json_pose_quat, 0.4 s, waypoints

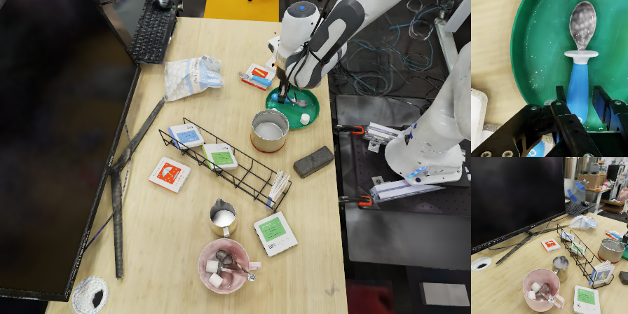R 386 -212 25, -1 -2 -100, 20 98 -2, 34. Camera 497 466 854, 3 -46 -89, -100 -8 0
{"arm": {"position": [0.386, -0.212, 0.025], "rotation": [0.003, -0.101, -0.995, 0.011], "gripper": 0.034}}

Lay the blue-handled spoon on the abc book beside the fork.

{"arm": {"position": [0.393, -0.215, 0.017], "rotation": [0.001, -0.103, -0.995, 0.000], "gripper": 0.000}}
